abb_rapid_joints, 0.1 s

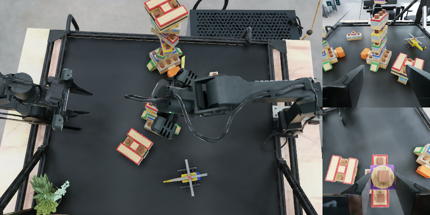R joints 8 107 112 -64 17 25, -7 -3 258, 22 53 -82, 92 -38 0, 31. L joints 0 14 22 -27 0 0, -1 234 201, -1 -94 -33, -100 1 1, 56. Camera -223 -13 959, 28 2 -96, 5 -100 0
T_ROB_R: MoveAbsJ [7.5,107.1,112.1,-64.3,16.7,24.9], vmax, fine, tool0;
T_ROB_R: g_MoveTo 30.5;
T_ROB_L: MoveAbsJ [-0.3,14.1,21.9,-27.2,-0.5,0.2], vmax, fine, tool0;
T_ROB_L: g_MoveTo 56.1;

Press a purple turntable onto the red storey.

T_ROB_R: MoveAbsJ [7.5,106.2,109.2,-62.1,16.8,24.9], vmax, fine, tool0;
T_ROB_R: g_MoveTo 0.5;
T_ROB_L: g_MoveTo 57.1;
